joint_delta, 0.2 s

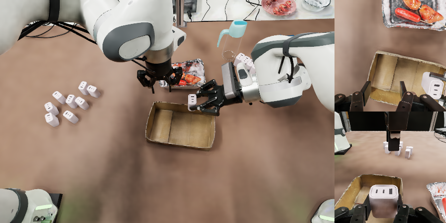R joints 95 27 -57 -137 120 115 -143, 374 -48 150, 1 89 -45, 100 -1 0, 44. L joints -32 16 -20 -110 7 123 -61, 389 65 216, -1 1 -100, 10 -99 -1, 54. Camera 7 0 782, 46 7 -89, 4 -100 -5

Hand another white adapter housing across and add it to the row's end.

R456451459431484487454460 L540441531405468550468499
